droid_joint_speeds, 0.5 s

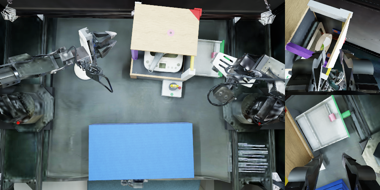R joints -36 -31 42 -3 71 -93, 140 -299 171, 13 7 -99, -50 -85 -13, 41. L joints 34 -10 49 12 -22 63, 240 91 218, 46 -84 -29, 39 -10 91, 25. Camera -4 5 848, 8 -2 -100, 0 -100 2

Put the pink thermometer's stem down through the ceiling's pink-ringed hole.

[-0.24, 0.21, 0.11, -0.14, -0.35, -0.59, 0.37, -0.10, -0.22, -0.07, 0.01, 0.56, -0.38, 0.59]
